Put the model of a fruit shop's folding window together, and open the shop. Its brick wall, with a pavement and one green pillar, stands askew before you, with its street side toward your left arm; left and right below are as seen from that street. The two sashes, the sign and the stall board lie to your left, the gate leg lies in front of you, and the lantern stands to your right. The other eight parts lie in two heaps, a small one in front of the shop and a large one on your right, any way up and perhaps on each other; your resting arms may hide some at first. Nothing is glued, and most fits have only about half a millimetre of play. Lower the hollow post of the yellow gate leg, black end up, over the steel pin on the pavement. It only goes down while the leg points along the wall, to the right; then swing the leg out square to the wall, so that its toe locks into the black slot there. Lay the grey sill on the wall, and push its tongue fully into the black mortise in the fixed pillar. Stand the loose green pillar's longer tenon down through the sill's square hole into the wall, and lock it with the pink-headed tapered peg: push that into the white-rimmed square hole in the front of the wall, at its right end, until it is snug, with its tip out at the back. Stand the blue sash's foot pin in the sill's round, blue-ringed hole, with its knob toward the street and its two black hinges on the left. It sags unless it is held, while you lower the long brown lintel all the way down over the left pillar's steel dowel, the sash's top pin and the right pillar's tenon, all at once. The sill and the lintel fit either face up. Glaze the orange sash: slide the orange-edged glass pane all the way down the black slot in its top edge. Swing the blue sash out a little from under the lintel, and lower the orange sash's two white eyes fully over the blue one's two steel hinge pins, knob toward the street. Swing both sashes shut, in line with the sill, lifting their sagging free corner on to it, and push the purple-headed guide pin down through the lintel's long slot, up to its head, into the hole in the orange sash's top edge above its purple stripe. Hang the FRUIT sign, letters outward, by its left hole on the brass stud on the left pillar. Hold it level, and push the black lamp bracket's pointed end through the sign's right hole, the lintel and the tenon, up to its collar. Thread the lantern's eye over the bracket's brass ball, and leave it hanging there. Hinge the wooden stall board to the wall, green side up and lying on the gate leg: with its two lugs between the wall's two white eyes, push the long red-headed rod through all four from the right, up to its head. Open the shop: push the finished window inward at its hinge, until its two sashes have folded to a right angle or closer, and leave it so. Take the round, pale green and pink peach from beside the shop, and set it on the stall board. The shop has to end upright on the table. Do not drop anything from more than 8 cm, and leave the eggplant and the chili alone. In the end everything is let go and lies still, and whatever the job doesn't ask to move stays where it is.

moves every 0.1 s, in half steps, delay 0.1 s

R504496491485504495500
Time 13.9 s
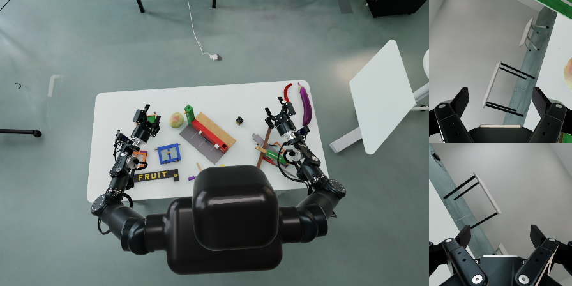C571 R563758386461495592550415517087e602730276 L429760378536504593465408517088e403729262

R507490480473510490500
R508480474471508489500
R507484473470508487500
R508482474470508487500
R507482475470508487500
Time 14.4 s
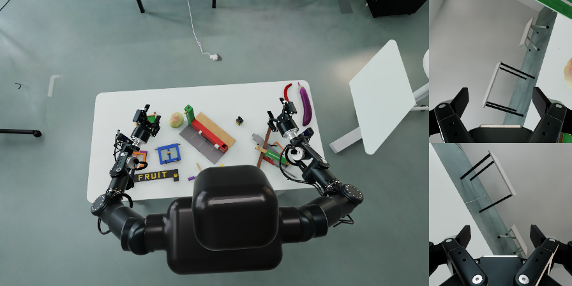C571 R565756381470522593545417534087e612721270 L429760378536504593465408517088e403729262

R508480477471508486500
R505478476471510486500
R505478476473512485500
R503478477476512486500
R498484489487506494500
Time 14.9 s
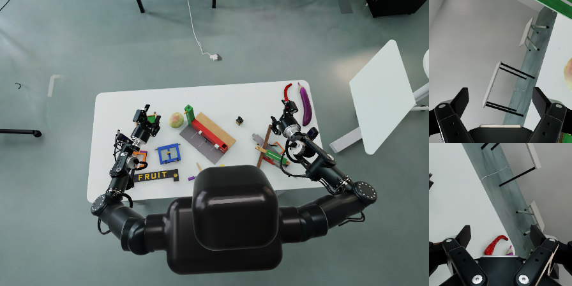C571 R567753374485551585539425553087e617710272 L429760378536504593465408517088e403729262

R498486492488506495500
R503494485483512491500
R503482489487510489500e496358569
R515480498494508490500e494396545
R517474502494508490500e484414537
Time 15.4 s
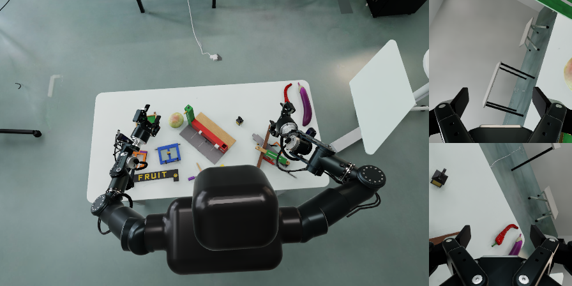C571 R566753370493563577540431560087e616694282 L429760378536504593465408517088e403729262

R506482494490510490500
R499480494490510490500
R495482496492506493500
R495484503
R498492504
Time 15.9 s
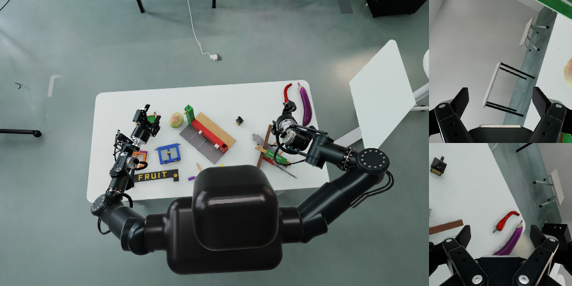C571 R568750368504570571541434563087e611677290 L429760378536504593465408517088e403729262

hold
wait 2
L520506482487500501500
L539512464474502499500
L550510450469504499500
L551510448468502500500
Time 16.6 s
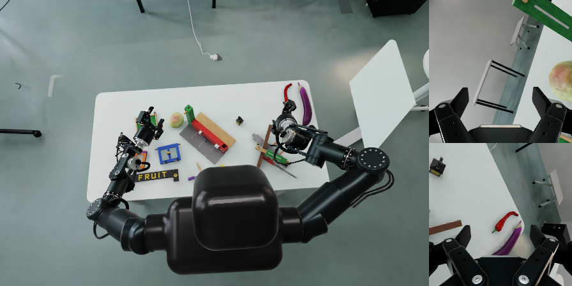C571 R568750368504570571541434563087e611676290 L434762374536516592465411529088e400728258

L533504465481502499500
L532504468481502499500
L541514458470498501500
L536504466479500500500
L537506465480502498500
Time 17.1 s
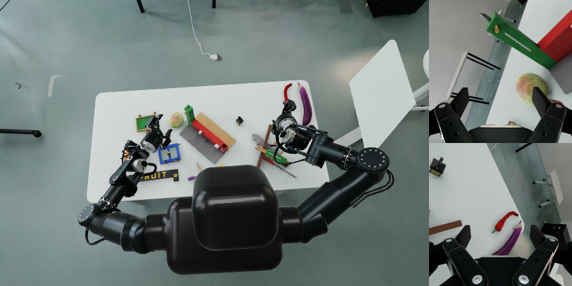C571 R568750368504570571541434563087e611676290 L443764365535536586465419548088e396724254

L544514456473500497500
L539506464480500498500
L540506465480500498500
L546512455474498499500
L545506462480500498500
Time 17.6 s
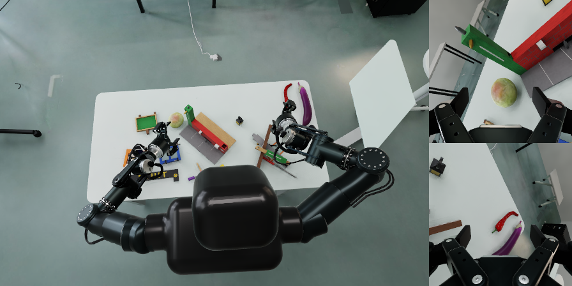C571 R568750368504570571541434563087e611676290 L452767355535552578463431563088e395723254

L548506463481500495500
L550514455477496492500
L553510456479498491500
L553512456480498493500
L555514455479496491500
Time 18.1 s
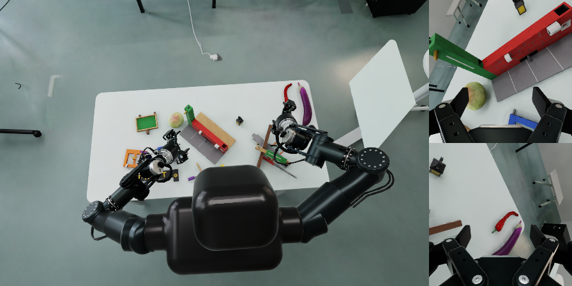C571 R568750368504570571541434563087e611676290 L464771343536567565458449575088e398725258

L556514454481496490500
L538516457482494497500e484426581
L541516455484494496500e503464554
L547514457486496492500
L554516453485498486500
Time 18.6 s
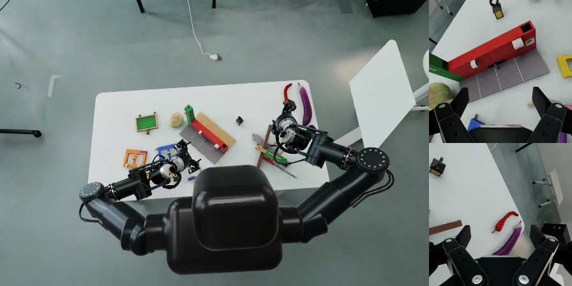C571 R568750368504570571541434563087e611676290 L477776331539574555450467580088e397717270

L554520450487496485500
L552522449487494485500
L555522447486496483500e517514509
L553522448486496480500e514508513
L544518461492498486500
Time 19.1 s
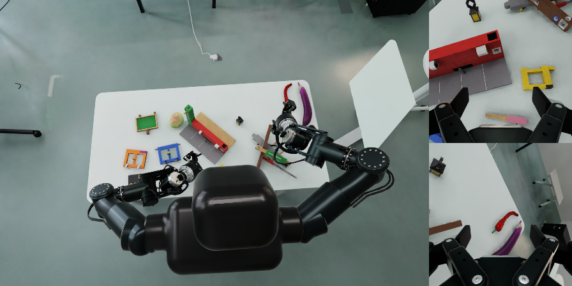C571 R568750368504570571541434563087e611676290 L489781320546575548443483581088e401723270

L539522464490496487500
L537522465492496486500
L530520471494498490500
L523522480494500494500e512510500
L518522487497500495500e511508503
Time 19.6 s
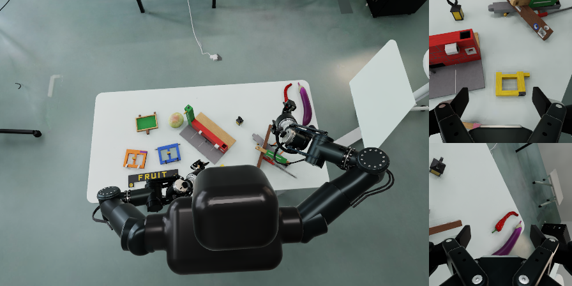C571 R568750368504570571541434563087e611676290 L498786311554572544440495580088e405728268

L514520492498500497500
L510514494498500497500
L508512498
L504514500
L505514501
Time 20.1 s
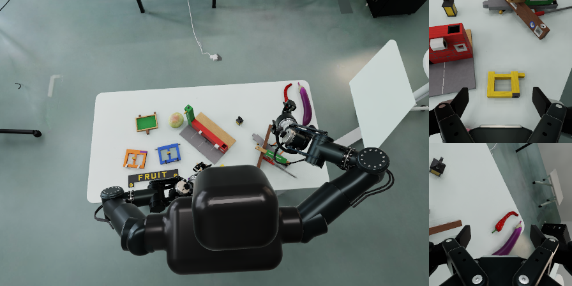C571 R568750368504570571541434563087e611676290 L501790310556571543440499580088e407729269

L507514500
L507514500
L503508498
hold
hold
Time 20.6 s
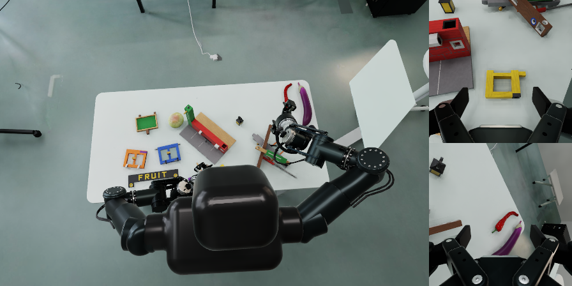C571 R568750368504570571541434563087e611676290 L502793310556571543440499580088e408731269

hold
L505512501
L506522503
L506524503
L506520503
L505516501
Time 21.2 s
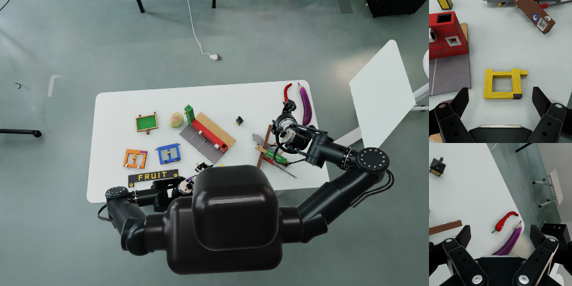C571 R568750368504570571541434563087e611676290 L503797311556571543440499580088e410732269

L504514502
L504514502
L505514501
L504512500
L503506501500500500460e504508491
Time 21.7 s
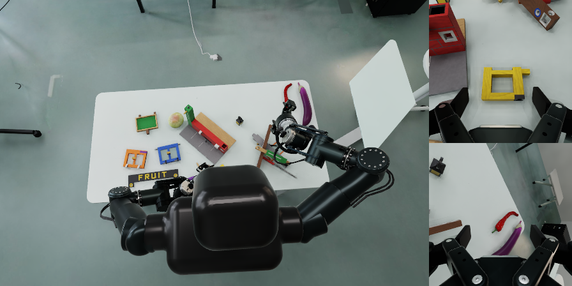C571 R568750368504570571541434563087e611676290 L504800311556571543440499580088e412733269

L500502500500500500460e501506490
L500500500500500500460
L500500500500500500460
L500500500500500500460
L500500500500500500460
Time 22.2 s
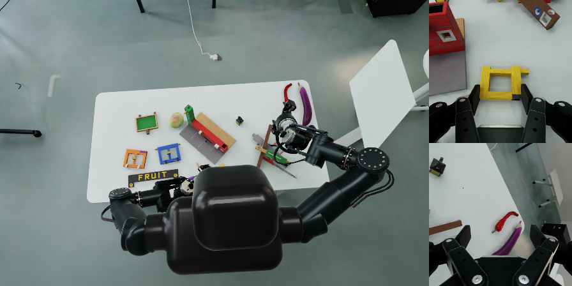C571 R568750368504570571541434563087e611676290 L504801311556570543440499580060e412734268

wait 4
L498474501
L497448502504502502490
L492444509512508505490
L487452514516512507490
L479466519520516511490
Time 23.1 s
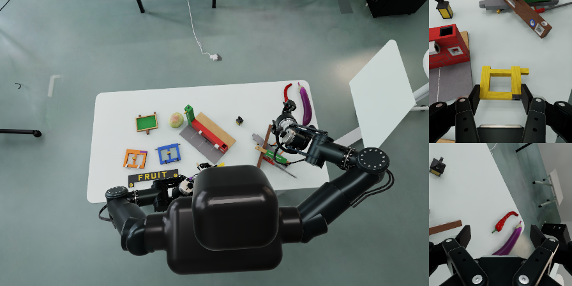C571 R568750368504570571541434563087e611676290 L503792312556570544443494582060e409731270

L478472522526520513490
L475480521528522516490
L475482521528524516490
L475484521525524516490
L474482522527522515490
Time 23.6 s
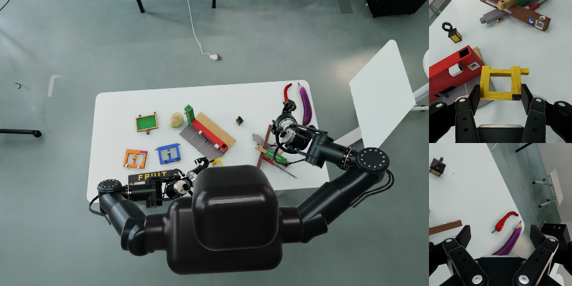C571 R568750368504570571541434563087e611676290 L499786316557567549460471587060e405724274

L475482521527522515490
L477484520525524516490
L478484522526524517490e489456525
L478484522528524516490
L478484522527524515490
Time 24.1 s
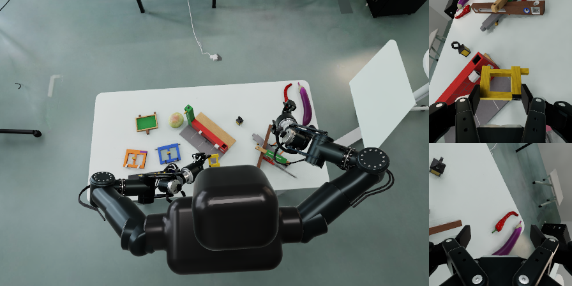C571 R568750368504570571541434563087e611676290 L493782321559562552487444582060e401713279

L475486521525524516490
L478488522526524517490
L478488522526524517490
L481488520523524517490
L480488521523524517490
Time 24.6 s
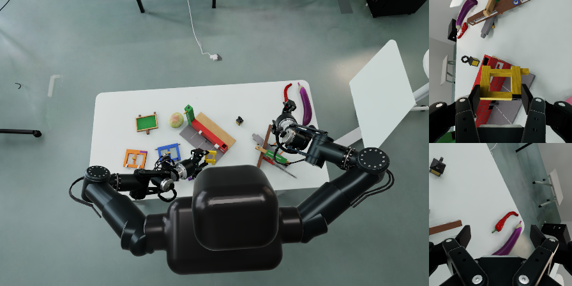C571 R568750368504570571541434563087e611676290 L489779325563558552514426566060e399705282

L482488522525524516490
L481492520523522517490
L488494511513514511490
L491494512512512509490
L491494512518516511490
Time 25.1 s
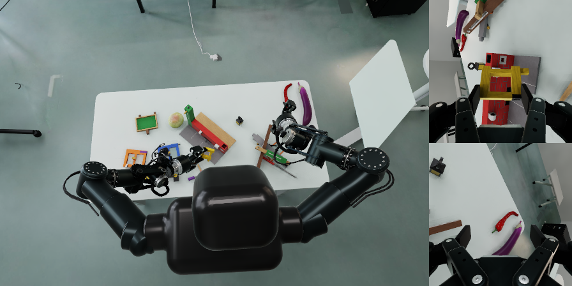C571 R568750368504570571541434563087e611676290 L486777328565557550534419548060e399699284

L489496513515516510490
L489494513516516512490
L490494515520518514490
L491496512515514510490
L494498506505506504490
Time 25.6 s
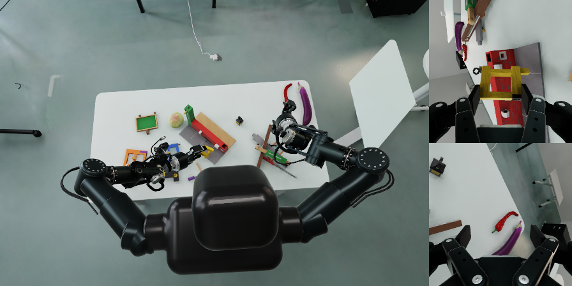C571 R568750368504570571541434563087e611676290 L485776331567556548549417529060e399695286

L498498504
hold
hold
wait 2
L495498507511512507490
L493496511520522514490
